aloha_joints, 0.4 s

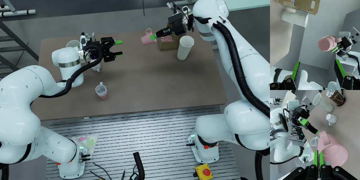R joints -4 -20 11 -129 68 106 -46, 453 -128 337, 5 87 -49, 56 -43 -71, 4. L joints -31 -13 10 -141 -104 119 28, 451 39 275, 16 -98 -11, 29 -6 95, 70. Camera -171 10 1131, 40 -2 -92, -10 -99 -2
[-0.547, -0.218, 0.168, -2.455, -1.816, 2.080, 0.483, 0.78, -0.069, -0.349, 0.188, -2.247, 1.191, 1.854, -0.801, 0.05]

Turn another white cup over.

[-0.486, -0.209, 0.197, -2.443, -1.553, 2.127, 0.436, 0.77, -0.096, -0.273, 0.214, -2.182, 1.023, 1.903, -0.758, 0.00]
